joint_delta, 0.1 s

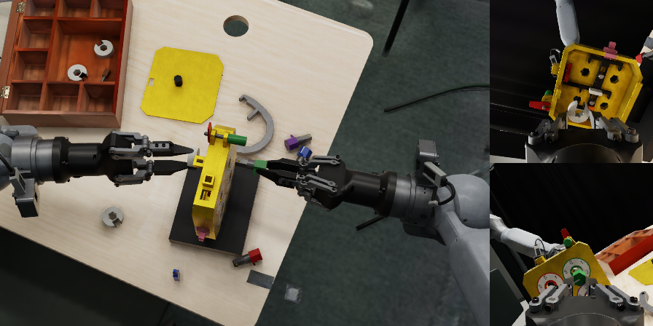R joints -14 71 -43 54 67 -5 -71, 451 150 135, -19 98 0, 85 17 -50, 19. L joints 29 -15 50 -78 45 -47 -55, 419 264 136, 44 -89 -8, -27 -5 -96, 33. Camera 108 33 1015, 35 15 -92, 40 -92 0

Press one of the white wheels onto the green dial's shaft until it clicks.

R500500500500500500500481 L498497500496493505508467
